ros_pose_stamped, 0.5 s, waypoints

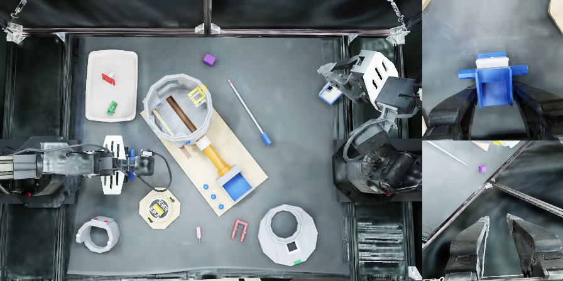R 179 -220 350, 39 57 -72, 26 68 68, 24. L 20 244 26, 0 -8 -100, -100 1 0, 39. Camera 7 6 846, 10 -2 -99, 0 -100 2
right_pose: {position: {x: 0.1786, y: -0.2203, z: 0.3500}, orientation: {x: 0.197, y: 0.906, z: 0.347, w: 0.139}}
right_gripper: {position: 0.0240}
left_pose: {position: {x: 0.0199, y: 0.2438, z: 0.0260}, orientation: {x: 0.704, y: -0.709, z: 0.027, w: 0.026}}
left_gripper: {position: 0.0395}

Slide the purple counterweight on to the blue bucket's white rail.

right_pose: {position: {x: 0.1789, y: -0.2201, z: 0.3511}, orientation: {x: 0.197, y: 0.906, z: 0.349, w: 0.139}}
right_gripper: {position: 0.0252}
left_pose: {position: {x: 0.0208, y: 0.2446, z: 0.0260}, orientation: {x: 0.705, y: -0.708, z: 0.028, w: 0.030}}
left_gripper: {position: 0.0548}
